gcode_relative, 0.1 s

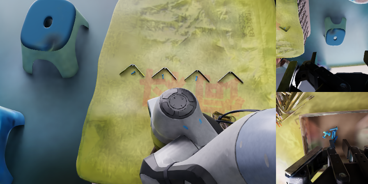R 328 -53 22, 0 0 -100, -90 44 0, 22. L 349 361 394, 48 -1 -88, 1 100 -1, 88. Camera 70 3 950, 43 3 -90, 7 -100 0

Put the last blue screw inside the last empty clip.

T1 G91 G1 X0.0 Y0.0 Z0.0 A0.0 B0.0 C0.0 S21.9
